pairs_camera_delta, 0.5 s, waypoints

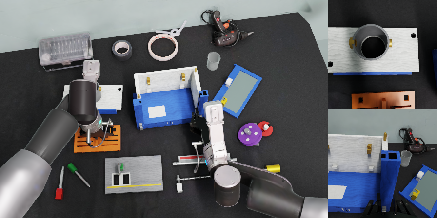R 103 2 1125, -15 -69 71, 99 -15 6, 21. L -191 78 1164, -1 27 96, 100 -4 2, 8. Camera 1110, 0 -41 -91

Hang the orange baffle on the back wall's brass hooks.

R: position x=-11 y=+17 z=-7 rotation rx=-0.6 ry=+0.1 rz=+0.6 grip=-21 | L: position x=+0 y=+0 z=+0 grip=-8
